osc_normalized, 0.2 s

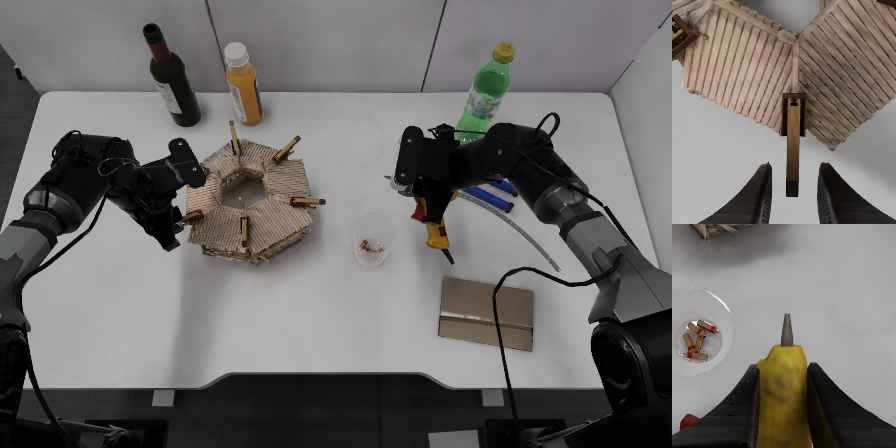R 380 -119 179, 28 45 -85, 96 -18 22, 23. L 327 247 145, 12 -6 -99, -86 -50 -8, 25. Camera -5 -8 859, 42 0 -91, 1 -100 0

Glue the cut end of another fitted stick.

[0.000, 0.000, 0.000, 0.000, 0.000, 0.000, 1.00, 0.000, 0.000, 0.000, 0.000, 0.000, 0.000, 1.00]
